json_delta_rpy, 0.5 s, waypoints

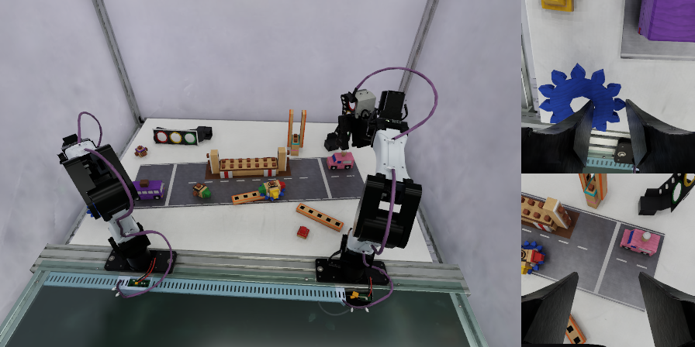R 322 -302 239, 80 37 -48, 41 -91 -1, 71. L 166 446 75, 35 7 -93, 15 -99 -1, 37. Camera -459 -83 819, 72 5 -69, 6 -100 -1

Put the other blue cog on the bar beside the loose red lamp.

{"right": {"position": {"x": 7.7, "y": 83.3, "z": 16.3}, "rotation": {"roll": 5.3, "pitch": -17.2, "yaw": 18.5}, "grip": 0.80}, "left": {"position": {"x": 73.6, "y": -28.3, "z": 93.1}, "rotation": {"roll": -4.2, "pitch": -13.7, "yaw": 1.8}, "grip": 0.00}}
